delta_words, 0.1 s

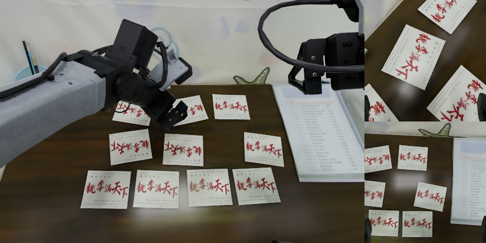R 237 257 237, -3 87 49, 99 -2 11, 98. L -3 456 311, 48 80 35, 65 -6 -76, 98. Camera 580, 5 87 49, 100 -6 0

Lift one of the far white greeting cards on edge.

L right 36 down 3 away 17 tipaway 3 cw 6 tipright 2
